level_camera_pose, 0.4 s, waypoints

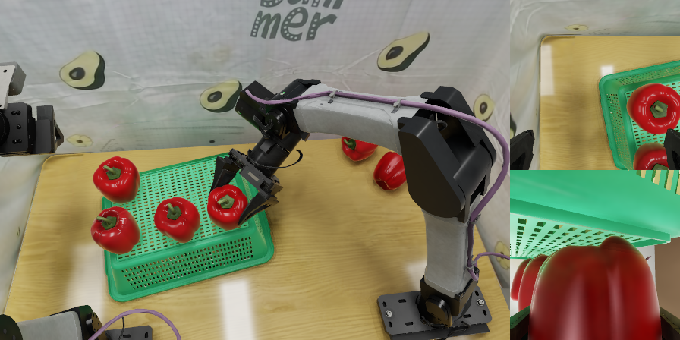R -48 618 298, -61 50 -61, 71 1 -70, 69. L -350 474 340, -2 89 45, 100 -2 8, 89. Camera 773, 0 86 52, 100 0 0
R488655325439550439571501430069 L412619335498589545600498508089

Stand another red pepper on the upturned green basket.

R488655324440550438571499430064 L412619335498590545600498508090
